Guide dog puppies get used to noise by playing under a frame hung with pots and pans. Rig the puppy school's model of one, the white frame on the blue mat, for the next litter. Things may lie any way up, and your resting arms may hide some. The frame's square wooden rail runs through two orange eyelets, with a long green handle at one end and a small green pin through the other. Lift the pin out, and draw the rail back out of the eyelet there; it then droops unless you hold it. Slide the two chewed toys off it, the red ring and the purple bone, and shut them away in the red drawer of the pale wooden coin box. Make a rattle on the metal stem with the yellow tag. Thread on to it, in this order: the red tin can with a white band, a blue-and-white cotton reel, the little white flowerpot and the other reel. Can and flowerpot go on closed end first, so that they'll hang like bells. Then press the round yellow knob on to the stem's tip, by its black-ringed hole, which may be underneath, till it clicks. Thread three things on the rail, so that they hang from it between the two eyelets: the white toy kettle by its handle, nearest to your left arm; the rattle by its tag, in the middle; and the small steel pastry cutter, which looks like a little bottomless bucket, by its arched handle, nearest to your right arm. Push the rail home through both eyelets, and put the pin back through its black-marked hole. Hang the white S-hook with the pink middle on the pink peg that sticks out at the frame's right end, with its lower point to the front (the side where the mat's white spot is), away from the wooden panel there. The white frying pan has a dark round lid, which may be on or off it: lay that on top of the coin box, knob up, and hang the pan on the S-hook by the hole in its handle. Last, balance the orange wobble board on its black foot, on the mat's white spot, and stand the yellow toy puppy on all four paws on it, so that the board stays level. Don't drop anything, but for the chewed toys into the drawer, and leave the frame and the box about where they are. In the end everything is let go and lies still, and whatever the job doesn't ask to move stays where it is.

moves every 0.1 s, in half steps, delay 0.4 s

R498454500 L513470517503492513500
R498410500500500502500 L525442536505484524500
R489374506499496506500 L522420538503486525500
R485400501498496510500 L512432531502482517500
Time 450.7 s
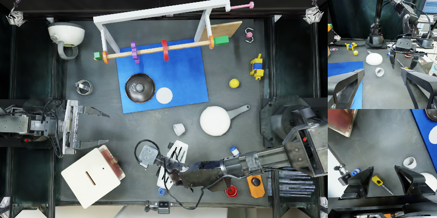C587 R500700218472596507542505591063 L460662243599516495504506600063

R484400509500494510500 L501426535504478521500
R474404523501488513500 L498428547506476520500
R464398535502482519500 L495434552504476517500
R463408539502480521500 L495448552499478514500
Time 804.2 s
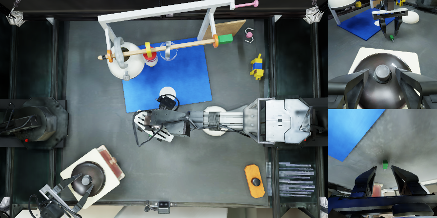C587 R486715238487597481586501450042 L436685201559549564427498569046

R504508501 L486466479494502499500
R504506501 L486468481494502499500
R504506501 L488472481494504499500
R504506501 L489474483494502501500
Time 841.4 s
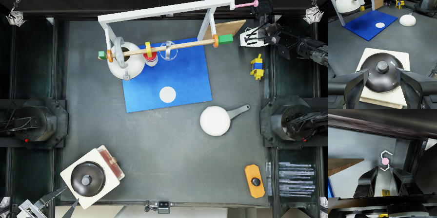C587 R582718333494594533598500518033 L430674194559551563427500569046

R499446477500500502490
R501420476505492507490
R506410475504486511490
R505408477506478522490
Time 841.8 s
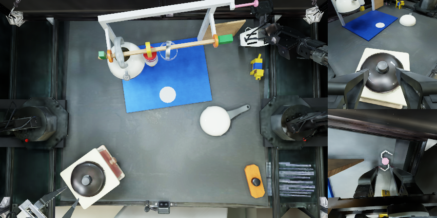C587 R582717332494594532598500518033 L430674194559551563427500569046

R506406481506476530490
R503412486507476534490
R497418487506476538490
R492430490508476539490
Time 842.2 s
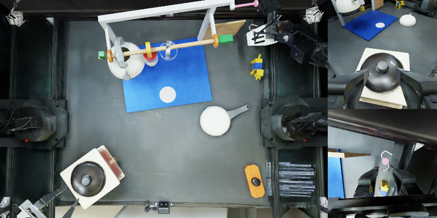C587 R582700329484592535595505530033 L430674194559551563427500569046

R487434493510476539490
R484446490510476539490
R484452488510476539490
R483464486508476539490
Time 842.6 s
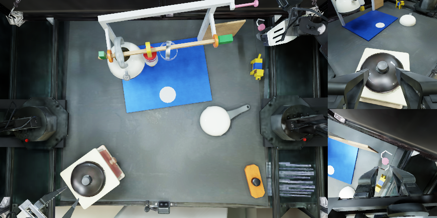C587 R582686327460585535585520548033 L430674194559551563427500569046

R481474482508474541490
R482480480508474539490
R481480482510476539490
R481478482512476539490
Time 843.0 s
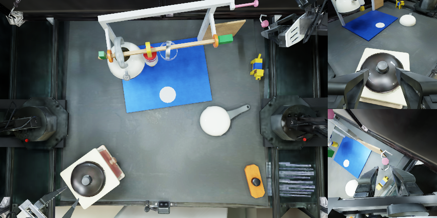C587 R580676325438571533570531564033 L430674194559551563427500569046

R481478482512478539490
R480480479511478541490
R482480480513478542490
R484478480513480542490
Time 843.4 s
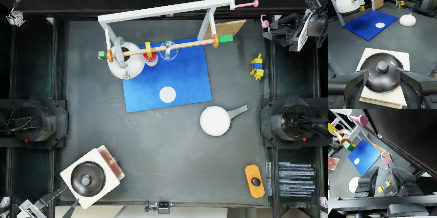C587 R577671322420553527550536579033 L430674194559551563427500569046

R483478482514480540490
R483478482515480542490
R483478482515482542490
R485478486515482542490
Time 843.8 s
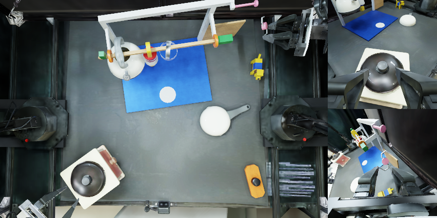C587 R574666319407532519530534589033 L430674194559551563427500569046

R484476490515482542490
R483478494515482542490
R480478498515480542490
R476484505515480542490
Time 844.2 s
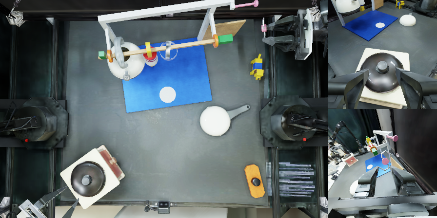C587 R571662316401509509511525596033 L430674194559551563427500569046

R474486509515482542490
R467492511514482538490
R463492512511484533490
R469496510505488526490
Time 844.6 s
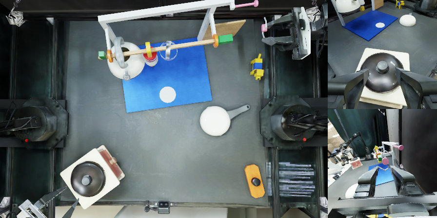C587 R568658316401486497495514599033 L430674194559551563427500569046

R461486502501494515490
R454474496499500506490
R462478494
R481486494
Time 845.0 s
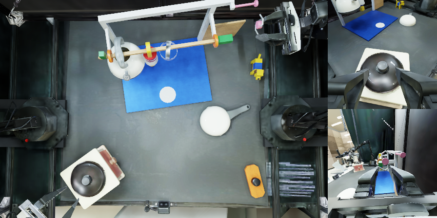C587 R562657317406469485484502599033 L430674194559551563427500569046

R496494499
hold
hold
hold
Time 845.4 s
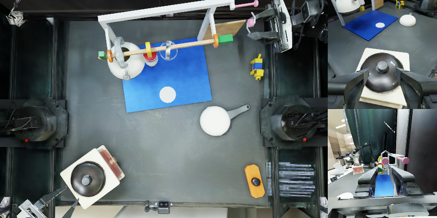C587 R556654317407468485484501599033 L430674194559551563427500569046

hold
hold
R501498496
R499500496
hold
